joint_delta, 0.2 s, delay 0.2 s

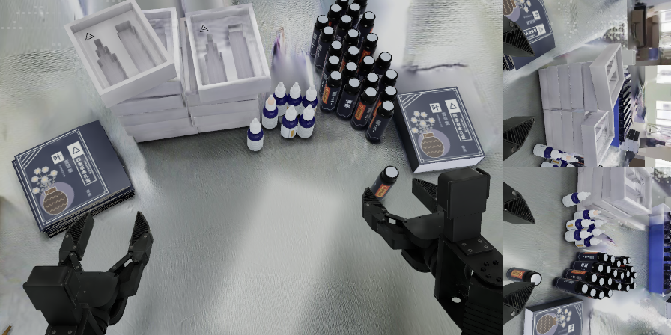R joints 11 -17 -14 -153 -68 82 -43, 404 -209 206, 79 10 -60, 12 -99 0, 71. L joints 38 15 4 -152 19 38 8, 393 218 208, 94 -10 -33, -9 -100 4, 73. Camera 159 33 842, 43 -3 -90, -8 -100 0

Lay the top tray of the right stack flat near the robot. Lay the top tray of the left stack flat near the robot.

R210595631743364569237459 L132376485519625906750457
